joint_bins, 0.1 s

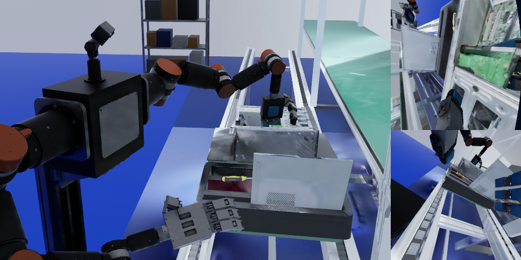R joints 141 -65 -1 78 -90 -38 15, 483 -95 223, -32 72 -62, -95 -25 20, 123, tips -101 -39 148, -152 -185 137, -123 -203 134, -93 -219 133. L joints -149 -36 -86 54 -15 -117 94, 576 729 250, 57 -73 -37, -57 -2 -82, 54, tips -101 61 138, -108 130 141, -80 144 139, -51 155 133. Torso joints 515. Base. Head 26 43. Camera 962 -1177 935, -38 86 -34, 91 41 0

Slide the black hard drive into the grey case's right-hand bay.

128 128 128 128 128 128 128 225 128 128 128 128 128 128 128 128 128 128 128 128 132 127 120 133 133 125 131 94 128 128 128 128 127 128 128 128 128 128 128 128 128 128 128 128 128 128
